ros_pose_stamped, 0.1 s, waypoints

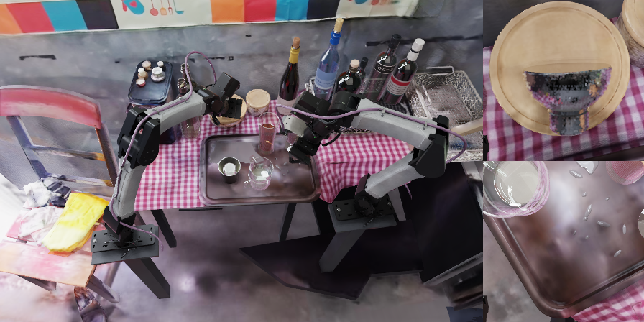R 141 -180 212, 19 28 -94, 83 -55 1, 89. L 408 27 139, 61 -17 -77, -28 -96 -1, 89. Camera -446 76 1081, 54 -7 -84, -13 -99 0
right_pose: {position: {x: 0.1414, y: -0.1804, z: 0.2121}, orientation: {x: -0.868, y: -0.466, z: -0.153, w: 0.078}}
right_gripper: {position: 0.0891}
left_pose: {position: {x: 0.4078, y: 0.0267, z: 0.1393}, orientation: {x: 0.932, y: -0.134, z: 0.333, w: 0.045}}
left_gripper: {position: 0.0893}

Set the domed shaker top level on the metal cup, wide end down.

right_pose: {position: {x: 0.1415, y: -0.2220, z: 0.2232}, orientation: {x: -0.876, y: -0.423, z: -0.210, w: 0.097}}
right_gripper: {position: 0.0896}
left_pose: {position: {x: 0.4146, y: 0.0247, z: 0.1393}, orientation: {x: 0.930, y: -0.118, z: 0.346, w: 0.039}}
left_gripper: {position: 0.0896}
